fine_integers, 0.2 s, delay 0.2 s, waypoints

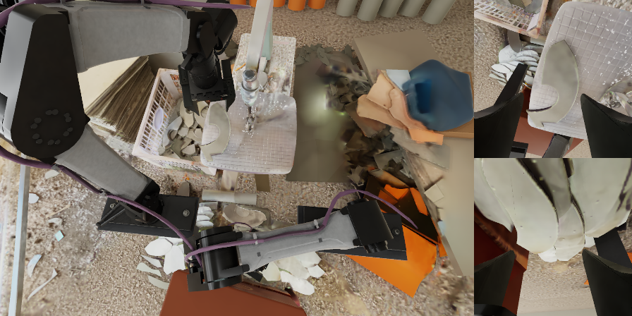R -82 -66 139, -2 -6 -100, 91 -42 1, 87. L 265 113 560, 24 6 -97, 24 -97 -1, 70. Camera -85 -10 1063, 39 8 -92, 10 -99 -5
-8217,-6618,13916,26173,16671,-698,8700,26471,11335,55979,-30599,-3695,-3840,7028

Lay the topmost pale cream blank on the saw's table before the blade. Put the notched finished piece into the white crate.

-9894,-6268,12031,26143,16669,-686,8700,26880,10357,53876,-30559,-3661,-3848,7022
